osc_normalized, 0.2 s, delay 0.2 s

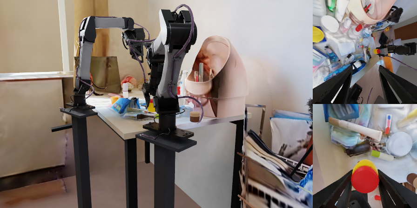R 115 -129 81, 16 31 -94, 88 -48 -1, 50. L 295 136 280, -6 -71 -70, -53 -57 62, 56. Camera -655 -873 305, 71 67 -20, 69 -73 0

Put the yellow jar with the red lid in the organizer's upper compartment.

[-0.004, -0.005, 0.032, 0.000, 0.000, 0.000, 0.22, 0.000, 0.000, 0.000, 0.000, 0.000, 0.000, -0.26]
